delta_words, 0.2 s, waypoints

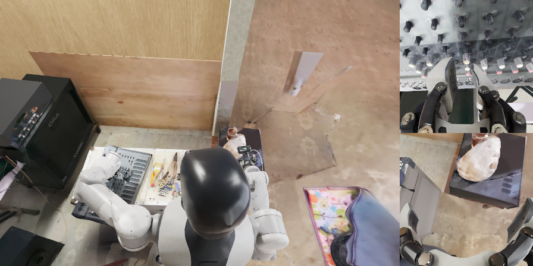R 283 1171 638, -11 58 81, 99 -1 14, 126. L -515 1343 589, -25 97 7, -26 1 -96, 19. Camera 1410, 2 82 57, 100 -3 0

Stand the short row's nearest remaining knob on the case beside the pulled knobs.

L left 5 down 12 tipaway 0 open 1
